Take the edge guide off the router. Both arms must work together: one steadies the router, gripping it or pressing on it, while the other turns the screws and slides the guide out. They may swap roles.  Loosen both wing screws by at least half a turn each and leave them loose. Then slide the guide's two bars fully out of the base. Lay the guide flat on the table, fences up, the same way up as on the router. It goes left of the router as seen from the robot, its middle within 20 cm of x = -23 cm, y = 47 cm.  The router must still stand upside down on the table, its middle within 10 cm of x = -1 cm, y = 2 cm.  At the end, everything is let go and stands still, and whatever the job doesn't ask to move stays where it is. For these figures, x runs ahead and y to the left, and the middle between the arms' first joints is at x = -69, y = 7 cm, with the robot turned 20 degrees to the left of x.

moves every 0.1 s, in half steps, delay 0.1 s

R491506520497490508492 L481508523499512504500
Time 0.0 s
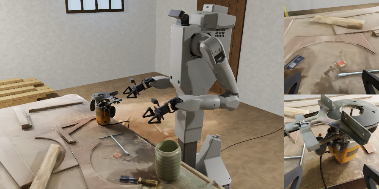C520 R463686753414537466463501593089e612674807 L502684638413536465464502593089e649676698

R483520545495480513492 L466516545497524509500
R483526553498482510500 L467518543497522508500
R483530558501484509493 L469520538498520506500
R483524551493478512493 L462518546497526509500
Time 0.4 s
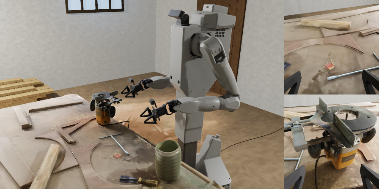C520 R459687760415528455454500589079e609674814 L496687646408531477477501597089e649676694

R487522542494480511500 L468516540497522508500
R483528551497482509492 L470518536497522508500
R479524556493480512492 L464518546498526510500
R483522547495482509500 L467516539499522508500
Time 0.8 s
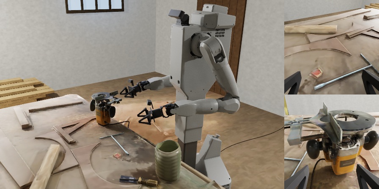C520 R457691767422515439438502579065e604672824 L488691657403524496496502600089e645678688

R479520539495482509494 L467514539499520508500
R476512532491476512494 L461518548500526511500
R474508529495482509500 L468518541501522509500
R473512520495482507500 L467516533502520507495
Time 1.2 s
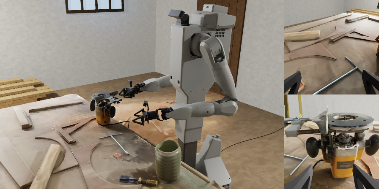C520 R453695773431508428428501569059e596672830 L480694667403519513514501599089e640680682

R474506507493476508500 L462514546503524510495
R472504507495480507500 L468516535501522509500
R468502507495480507493 L465514538501522509500
R471502502492474505493 L463518544503524510500
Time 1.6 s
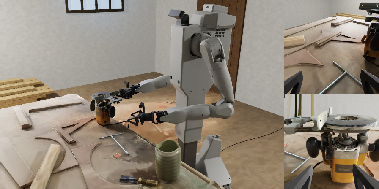C520 R448694773442499418418500558056e585673833 L474697675405512529529501596084e632682677

R474506501494478504500 L467518537502520507500
R466500505493480506500 L463514537504520508500
R470502502492476505500 L460514545505526510500
R471506502495480502500 L465516536504520508500
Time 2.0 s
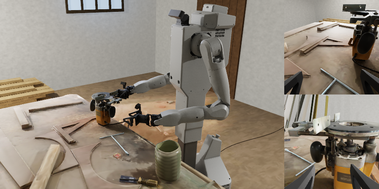C520 R445696771459492409409501541052e572674834 L467701685411507546546500589084e622683673

R466498505494482504493 L462512535504520508500
R470500502492476505493 L461512548505524508500
R471504502492480504500 L463518536504520506500
R464498504490480503500 L461508543507520509495
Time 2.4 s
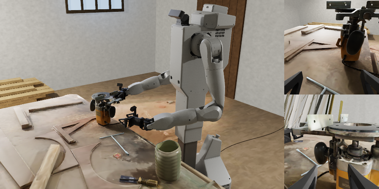C520 R441697770472487405404501529045e560674832 L461705692419503558558501581084e612684671

R468498501489474502500 L459510549509524510495
R469504503493480502500 L466516541507520505500
R463494503490480503494 L468510541506518507500
R463498501489472502494 L471512551507522509500
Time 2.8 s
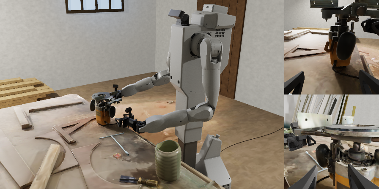C520 R436697769490478403401500511042e544673827 L454707703431495572572501570080e597683671

R471504502493482502500e420480486 L479516535507514505500
R475492504495494502500e453480506 L481508535507512505500
R489492513 L484506539508514507500
R495500519 L485520535505512504500
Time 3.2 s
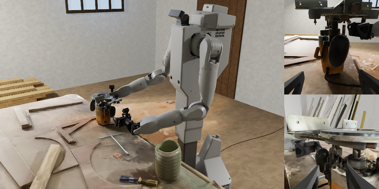C520 R432696766499475403400499501039e533671825 L451711710440490579580500560080e587682673

R501506513 L487504523505506504500
R504504508e496488522 L491502520506506502494
R502502505e495486526 L493506519506506502494
R501504509 L492508521504506501500
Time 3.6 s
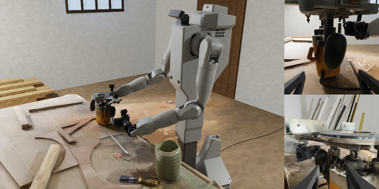C520 R432697767499475403400500501039e533670827 L449712714444487582583500556075e581681675

R495496509 L494504521503506503500
L496502518503504503500
R501500496e492486521 L494502515504504501500
R501500496e489484524 L494504515504504501500
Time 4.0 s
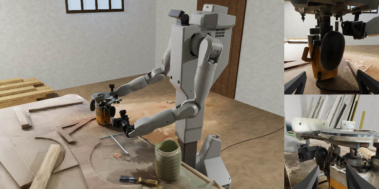C520 R432697769498475403400500502039e533669829 L448714717448486584585500553074e576680676

R498500506 L494504515504504501500
R493494508 L496500511
L498498506
R502502494
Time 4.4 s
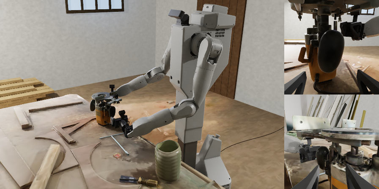C520 R432697769498475403400500502039e532668831 L447714719450484585586500551074e573679677

R504504495
L504502501
hold
hold
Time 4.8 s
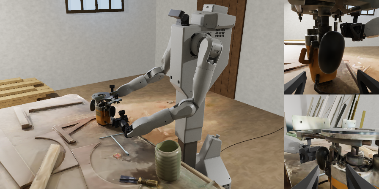C520 R432698769498475403400500502039e532668831 L447714719450484585586500551074e573679677

hold
hold
L490496522
L478492543
R499496487500492500500 L471486555
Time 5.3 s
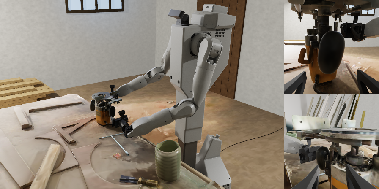C520 R432698769498475403400500502039e531667831 L446715722449484585586499551074e571679679

R500492472500486500500 L467480556
R494484464500484500500e462486493 L467480543
R493484466500486500500e463484495 L472486536e473490503
R494488481499490502500 L484494522e484492492
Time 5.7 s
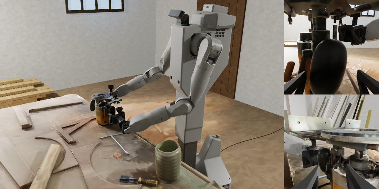C520 R433697762508476403400501491039e527666830 L440712733450483585586499551074e567677683

R492486486499492502500 L492498504497500501460
R496492482500490500500 L497498490497500501460
R498492478500490500500 L505502493497502501460
R497492480500492500500e474486501 L508504496500502500460
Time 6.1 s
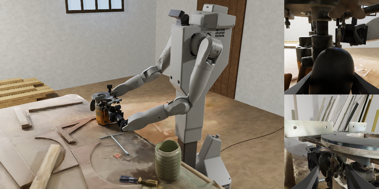C520 R432695760513476404401499487039e523665828 L438710734449483584586500552052e565676683

R501494481500492500500e477484504 L508506496500502500460
R498496489502492501500 L508506496500502500460e503500480
R490490492500494500500 L506502496e502500477
R493490489 L507504494
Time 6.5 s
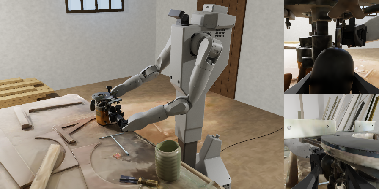C520 R432695756518476405402500481039e520663827 L438710734449482584585501552052e565676682

R497492490499498502462 L508504496
R499496497500498500462e492492505 L508504501
R501498498500498500478e493492506 L508506501
L507504498
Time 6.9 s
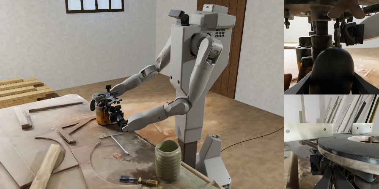C520 R432695756520476405402500480005e518663827 L438710734449483584586501552052e565676681

L506502500
L506504496
L506504496
R499500497500514500497 L506504496
R497498497498530499497 L506504496
R496498499498540499497 L505504498
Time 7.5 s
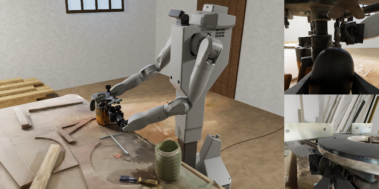C520 R432694755512477403401500487004e522663831 L438710733449483584585500552051e565676681

R501502503496540499497 L506504500
R502506505498538499497 L506504500
R502506505498538499497 L506504500e500500483
R500506504499538497497 L506504500e501500481
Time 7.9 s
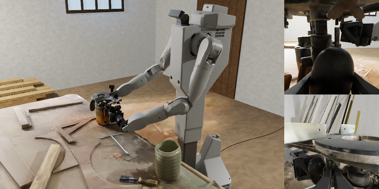C520 R431694755489476404401500512004e532664838 L438710733449483584585500552051e565676681

R503506503501538498497 L507504498
R504506501500538500497 L507504498
R503506503498538499497 L509506499
R504504501498536499497 L509506499
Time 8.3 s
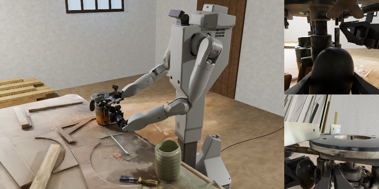C520 R431694756460476412409500541004e545666843 L437710733448483584585500552051e564676679

R504502501498536499497 L509506499
R504502501498536499497e563526479 L508506501
R502502501498536499497e566532467 L509506499
R501502503496538499497 L509504499e500498483
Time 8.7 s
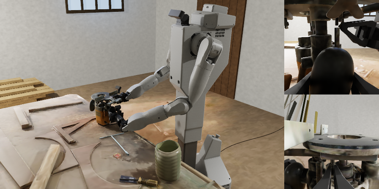C520 R430694756439475425423499563004e555669841 L437710733448483584585500552051e564676679

R501502503496538499497 L509504499e501498481
R502502501496536499497 L507506498
R500504504498538499497 L509506499
R499502504498538499497 L509504499
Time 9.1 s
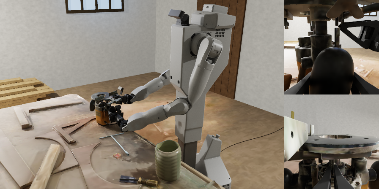C520 R430694756421474445443499582004e565674833 L437710734449483584585500552051e564676678

R499502502498536499497 L509504499
R499502502496536499497e543528430 L509506499
R499502504496538499497e541526423 L507504498
R499502502496524499497 L509504499
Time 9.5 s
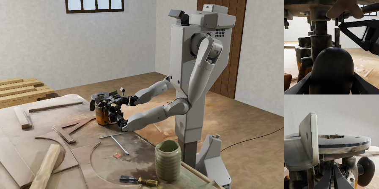C520 R430694757409473467467499594004e572679823 L437710734449483584585500552051e564675678

R500500500496506499497 L507502498
L507504498
L508504496
L507504498
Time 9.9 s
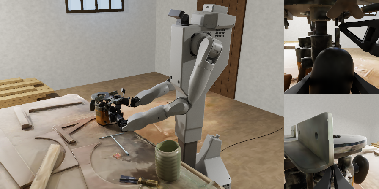C520 R430694757408473472470501596004e575680818 L437710734449483584585501552051e564675678

L507504498
L509502499
L507502498
L508504496
L508506496
R497502501500500500534 L507504498
R497502501500500500534 L507504498
R500498500500500500525 L507504498
R502498501500500500506 L506502496
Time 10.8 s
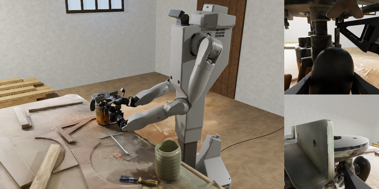C520 R429694757408473472470501595036e574680818 L438710734450483585586502551051e564675677

L506502496
L506502496
L506502496
R501500498500484500500 L506504496
R501500496500470500500 L506504496
R499498504504464501500 L506504496
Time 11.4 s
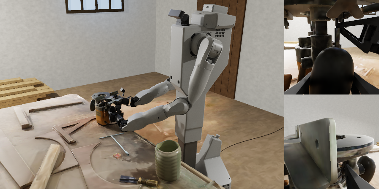C520 R430694754412474460458502591037e572679822 L438710734450483585586502551051e564675677

R497500509504464501500 L506504496
R496498505502464501500 L506504496
R497494501502464501500 L506504496
R498496499502464501500 L506504496
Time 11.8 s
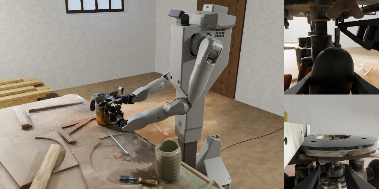C520 R430694756425474439437502578037e564674833 L438710734450483585586502551051e564675677

R497498501501466503500e457484525 L506504496
R495498502501466503505e456486516 L506504496
R496498500500466500505 L506504496
R493494502502466501506 L506504496
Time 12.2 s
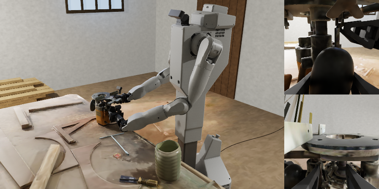C520 R431694756441474424421501561039e557671838 L438710734450483585586502551051e564675677

R496496500502464501500 L506504496
R492496504502466501500 L507504494
R491496501502466501500 L506504496
R494496500502466501500e446496480 L506504496
